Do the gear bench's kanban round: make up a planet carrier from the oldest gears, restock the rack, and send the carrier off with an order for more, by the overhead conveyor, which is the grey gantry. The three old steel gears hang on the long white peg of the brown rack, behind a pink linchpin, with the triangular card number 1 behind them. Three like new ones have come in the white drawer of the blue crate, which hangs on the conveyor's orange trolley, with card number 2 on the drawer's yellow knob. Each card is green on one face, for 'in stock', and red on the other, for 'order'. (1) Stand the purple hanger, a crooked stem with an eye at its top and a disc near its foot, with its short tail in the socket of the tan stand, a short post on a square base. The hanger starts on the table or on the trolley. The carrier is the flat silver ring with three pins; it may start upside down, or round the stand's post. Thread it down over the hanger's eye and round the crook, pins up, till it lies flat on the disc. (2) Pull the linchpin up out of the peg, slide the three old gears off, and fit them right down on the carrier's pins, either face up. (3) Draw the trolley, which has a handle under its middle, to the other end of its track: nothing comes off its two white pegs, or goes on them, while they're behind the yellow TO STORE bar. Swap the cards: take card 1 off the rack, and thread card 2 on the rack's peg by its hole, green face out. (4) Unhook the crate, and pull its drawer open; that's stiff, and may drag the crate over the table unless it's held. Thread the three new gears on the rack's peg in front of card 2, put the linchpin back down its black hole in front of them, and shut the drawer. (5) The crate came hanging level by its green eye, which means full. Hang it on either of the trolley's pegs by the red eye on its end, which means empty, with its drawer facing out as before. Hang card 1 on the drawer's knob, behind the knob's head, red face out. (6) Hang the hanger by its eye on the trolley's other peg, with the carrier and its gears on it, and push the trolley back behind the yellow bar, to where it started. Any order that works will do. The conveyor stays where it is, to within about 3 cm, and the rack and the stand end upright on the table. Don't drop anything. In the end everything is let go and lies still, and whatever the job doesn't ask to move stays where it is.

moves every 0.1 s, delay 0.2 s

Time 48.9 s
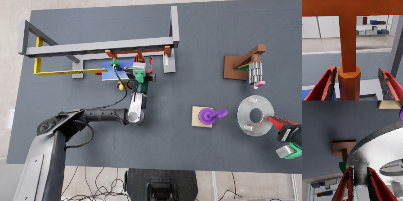C581 R593619253481581556402479497014 L484630313511506599599503488051

R499486504503501502490
R501495502
hold
hold
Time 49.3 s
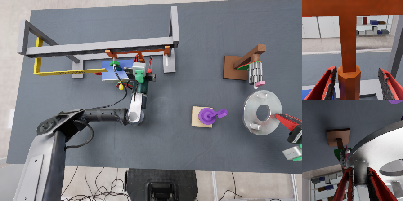C581 R592613254479578559403476497014 L484630313511506599599503488051

hold
R497499503500499500490
R487496508499495499490
R472491514497489497490
R458484520497482494490
R449478523497478491490
